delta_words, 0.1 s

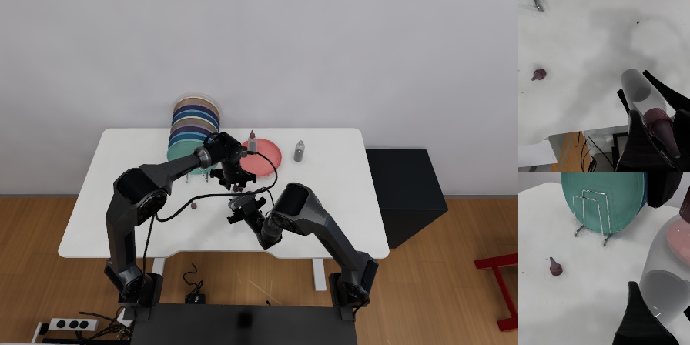R -81 909 448, -50 41 77, 84 0 55, 38. L -84 822 452, 1 100 -1, 99 -1 -14, 34. Camera 1011, -1 85 53, 100 1 0

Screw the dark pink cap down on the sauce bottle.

R close 38 L right 1 up 1 near 2 tipnear 1 ccw 35 open 1
